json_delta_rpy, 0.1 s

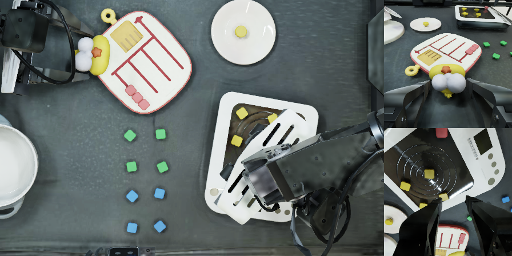R -156 -166 78, 1 1 -100, -79 61 0, 30. L -10 59 18, -14 -87 -47, -99 14 4, 54. Camera -114 -1 884, 0 -11 -99, 0 -99 11

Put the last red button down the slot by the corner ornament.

{"right": {"position": {"x": -7.5, "y": -13.5, "z": 0.0}, "rotation": {"roll": -0.1, "pitch": 0.1, "yaw": 0.8}, "grip": 0.50}, "left": {"grip": 0.23}}
